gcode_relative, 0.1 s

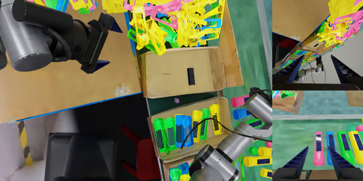R 326 -772 90, 19 -68 -71, -96 -27 1, 72. L 444 -52 263, 19 -65 -74, 86 -25 44, 98. Camera 297 27 853, 4 -26 -96, 7 -96 27

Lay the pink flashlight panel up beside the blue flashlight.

M2
